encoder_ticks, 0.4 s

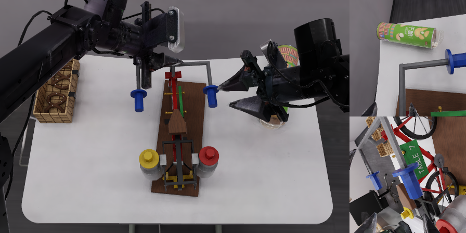R joints 13 92 68 -38 -44 50, 336 -104 240, 16 76 -63, -36 -54 -75, 44. L joints -23 116 98 -33 40 58, 432 -6 238, 14 -79 -60, -98 -2 -21, 30. Camera 2 0 866, 42 0 -91, 0 -100 0
2196,3098,2827,1617,1543,2614,44,1782,3372,3165,1675,2508,2707,30

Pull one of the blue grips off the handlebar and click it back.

2251,3000,2670,1828,1693,2471,41,1789,3442,3244,1596,2539,2628,29
